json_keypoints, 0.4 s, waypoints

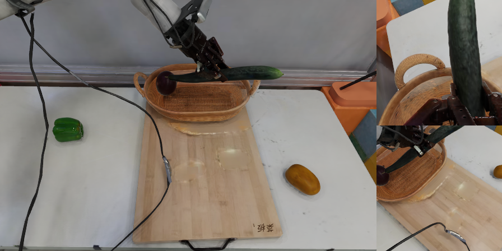R 700 -73 199, 21 -68 -70, -98 -8 -20, 33. Camera 97 -188 629, 63 24 -74, 36 -93 1
{"arm": {"points": [674.8, 8.8, 282.8, 725.4, -70.7, 204.0, 673.6, -75.2, 193.1]}}

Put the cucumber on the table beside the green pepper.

{"arm": {"points": [550.3, 113.7, 291.9, 586.4, 40.5, 203.4, 567.0, 38.7, 199.2]}}
